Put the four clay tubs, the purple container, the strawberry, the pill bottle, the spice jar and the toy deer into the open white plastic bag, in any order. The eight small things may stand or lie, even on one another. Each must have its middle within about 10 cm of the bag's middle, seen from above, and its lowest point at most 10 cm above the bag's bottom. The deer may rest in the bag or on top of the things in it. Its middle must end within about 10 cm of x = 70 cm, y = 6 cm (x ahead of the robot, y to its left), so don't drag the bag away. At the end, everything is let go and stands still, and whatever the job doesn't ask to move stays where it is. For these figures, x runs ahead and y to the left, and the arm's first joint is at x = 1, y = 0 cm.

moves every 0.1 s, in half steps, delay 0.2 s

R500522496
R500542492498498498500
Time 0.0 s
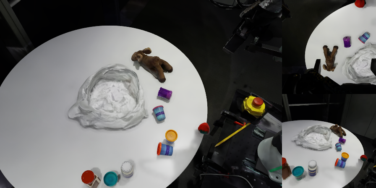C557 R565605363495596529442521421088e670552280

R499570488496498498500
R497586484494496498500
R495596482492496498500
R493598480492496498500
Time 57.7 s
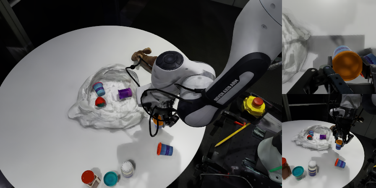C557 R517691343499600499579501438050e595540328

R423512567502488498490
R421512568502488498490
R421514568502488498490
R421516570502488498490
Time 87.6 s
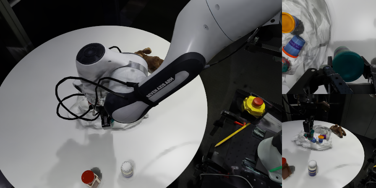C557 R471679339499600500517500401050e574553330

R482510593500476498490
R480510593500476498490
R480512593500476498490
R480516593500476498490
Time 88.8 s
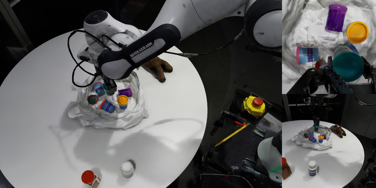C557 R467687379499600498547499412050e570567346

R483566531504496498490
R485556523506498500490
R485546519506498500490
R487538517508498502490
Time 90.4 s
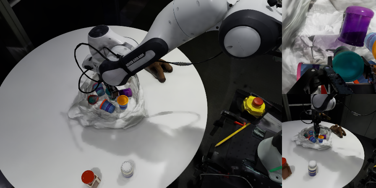C557 R467706384501600496549496413050e564581352

R496508510508498502514
R496508508508498502514
R498506504506500500507
R500504500
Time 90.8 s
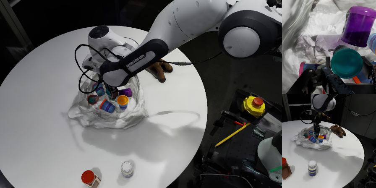C557 R466707385500600498550498414060e564581352

hold
hold
hold
hold
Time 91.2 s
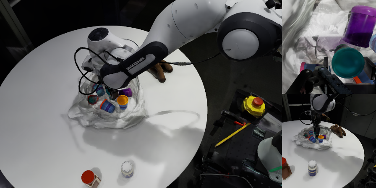C557 R466707385500600500551500414063e563581351

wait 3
R502478500
R502456500
R504428494
R507404486
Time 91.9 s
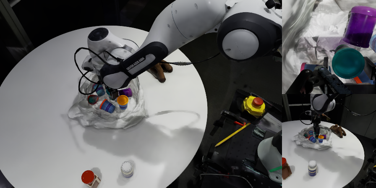C557 R466707386500600500550500413063e563581351

R518398463
R530398443
R539414422494500494500
R544428410494500494500
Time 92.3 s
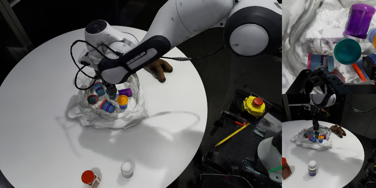C557 R464697385498600502550503413063e565575349

R550446400494500494500
R551456396496502494500
R549466394496502496500
R545472394
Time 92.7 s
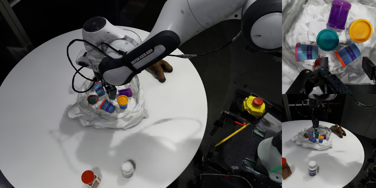C557 R467688374499600502550502414063e569566345

R541478396
R541482396
R540484398496502500505
R540486398496502500505
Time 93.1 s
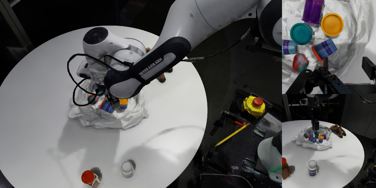C557 R471687360500600501550501414063e572560340

R538486400496502500506
R536486400
R536486402
R536486402
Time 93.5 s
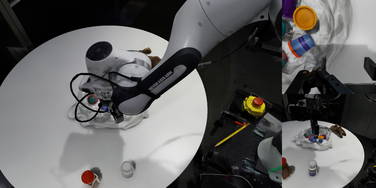C557 R475687346501600501550500413070e574556335

R534486402
R534486402
R534486402
R534486404
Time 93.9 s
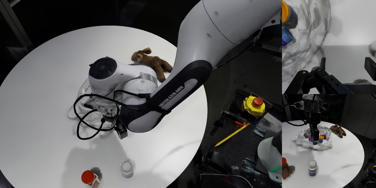C557 R479688331501600500550500413071e575553330

R532486407
R530488411
R523486435
R522488445
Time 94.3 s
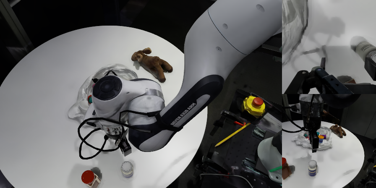C557 R483688317501600500550499413071e576551326

R518488455
R516490457
R514490459
R511488470
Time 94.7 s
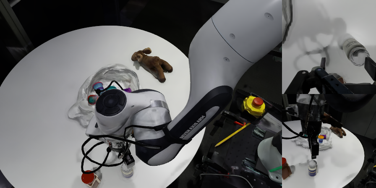C557 R486689308501600499549499413071e577550323

R509490476
R507492482
R507494484
R505494482
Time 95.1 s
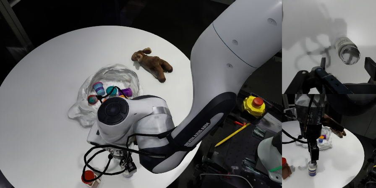C557 R487689304501600499549499413071e577549321

R505496482
R505496480
R503496486
R502494490
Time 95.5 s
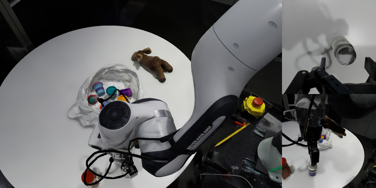C557 R488690301501600499549499413071e577549320

R500492496
R498492498
R498492498
R498492498
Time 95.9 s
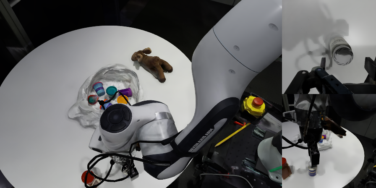C557 R488690300501600499549499413071e577549320

R498492498
R500492498
R500494498
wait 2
R504502502
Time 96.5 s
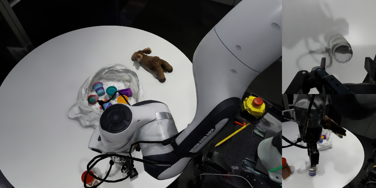C557 R488689300500600499549499413071e577549320

R504502502
R504502502
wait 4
R496518500
R490536500
R490556498
R486576499
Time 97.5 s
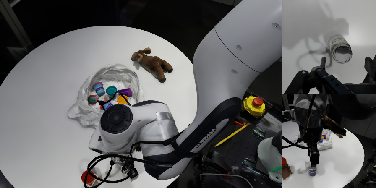C557 R488690300500600500550500413071e577549320

R484582495
R484580493
R482568493
R482554493
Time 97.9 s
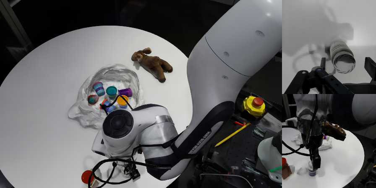C557 R490697301501600500549500413071e574552321

R482538493
R484526495
R482518495500500504492
R482516495500500504492
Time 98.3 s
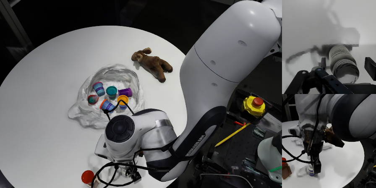C557 R491703300502600500549499413071e570555321

R482516495500500504488
R482516495500500504494
R482516495498500504460
R486514497498500502460
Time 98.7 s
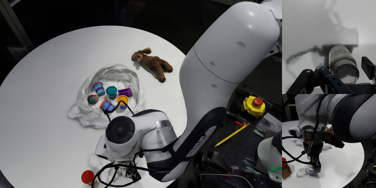C557 R491704300501600500549500413059e570556321

R488510497498500502460
R492508498500500500460
R496498498500498500460
R498486498500498500460
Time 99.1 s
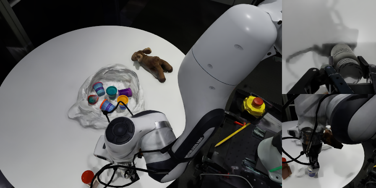C557 R489704300500600500549500413047e569556320

R500460498
R500434500
R504418500
R512408501
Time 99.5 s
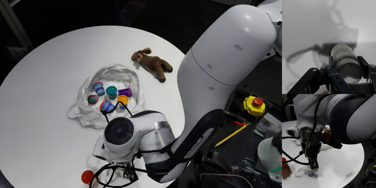C557 R488704300499600500550501413047e569556320

R518422503
R524444505
R528464505498498494490
R530476503498498492490
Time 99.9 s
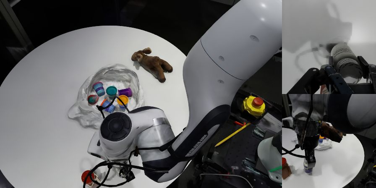C557 R485695299497600501549502413047e573553320

R530480503498498492490
R530480503498498494490
R524478503
R518482503
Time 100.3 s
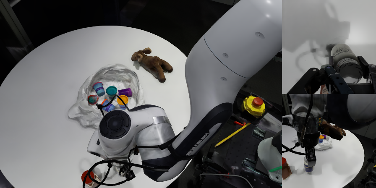C557 R486694299498600500549501413047e574552320

R512486503
R504494500
hold
R498504498
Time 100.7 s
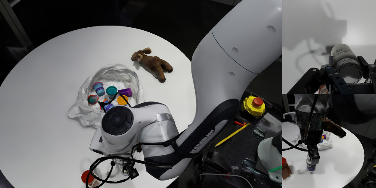C557 R489691300500600500550500413047e576550320

R496506498
R494506498
R494504498
R494504498
R494504498
R494504498
R494504498
R491496518
R488486539500496500490
R485480567500492500490
R486478587500486500490
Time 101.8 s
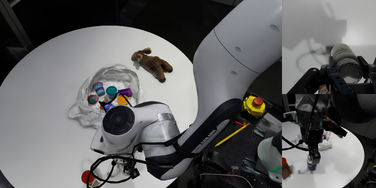C557 R489691300500600500550500414047e577549320

R488476599500482498490
R490476601500480498490
R490476597500478498490
R490478593500476498490
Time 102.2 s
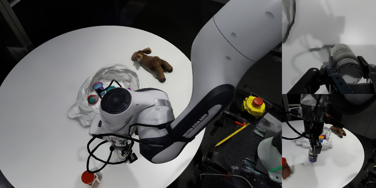C557 R486689313499600499555500417047e578549324

R490480589500474498490
R490482587500474498490
R488484587500474500490
R486486589500472500490
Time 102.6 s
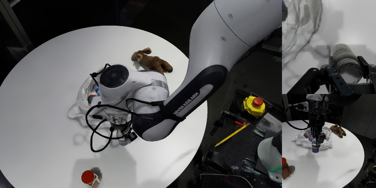C557 R485687328500600500564500423047e579549329

R484490589500472498490
R484492589498472498490
R482494589498472498490
R480494591498472498490
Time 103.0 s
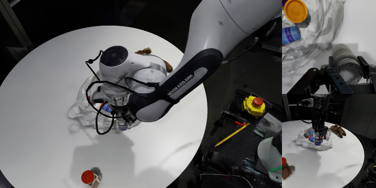C557 R484684342499600500574501432047e581550333

R480494591498472498490
R478494591498472498490
R478494591498472498490
R478494593500472500490
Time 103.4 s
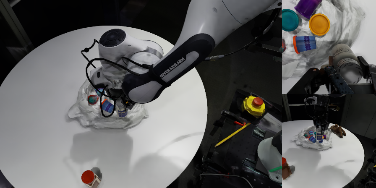C557 R482683356500600500582500443047e580552338

R478496593500472500490
R478500595500472498490
R478504597500474498490
R476508599500474498490
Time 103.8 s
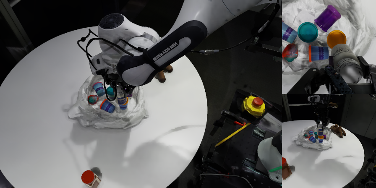C557 R480681370499600500589501454047e580555344

R474518601502476498490
R473524603502476498490
R477522575502482498490
R477536571502484498490
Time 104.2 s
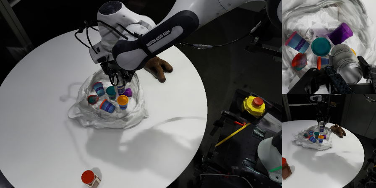C557 R478682384499600499594500465047e579560350

R477546571502486498490
R480540557504488498490
R484554551504492498490
R488560541504496498490
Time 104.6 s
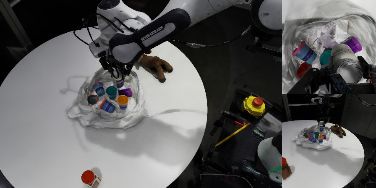C557 R476686393499600498596500471047e576566355

R489556532
R491556526
R495562514
R494568506
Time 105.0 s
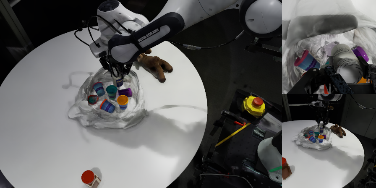C557 R474691398499600498596500472047e574572358

R492564500
R490550506506496500490
R490534510506496502490
R493524512508498502490
